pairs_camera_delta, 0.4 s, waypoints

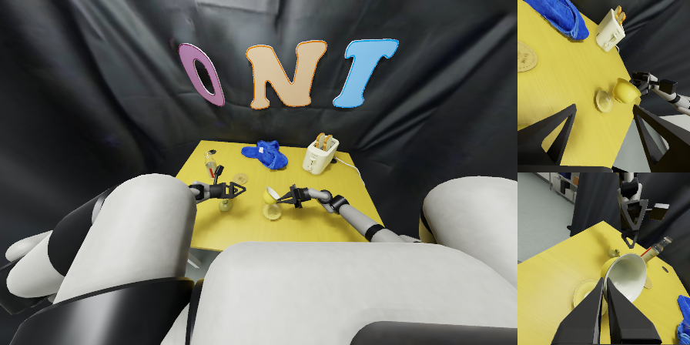R 88 127 643, -95 27 15, -22 -93 30, 6. L -89 79 659, 86 0 51, 51 -14 -85, 89. Base. Camera 679, 0 -70 -72

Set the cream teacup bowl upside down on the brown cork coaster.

R: position x=-4 y=-7 z=-5 rotation rx=-7.2 ry=-2.5 rz=+13.2 grip=-6 | L: position x=+24 y=-3 z=-2 rotation rx=-2.8 ry=+6.8 rz=-9.7 grip=+1 | base forward=+0 left=+0 turn_left=+0.0
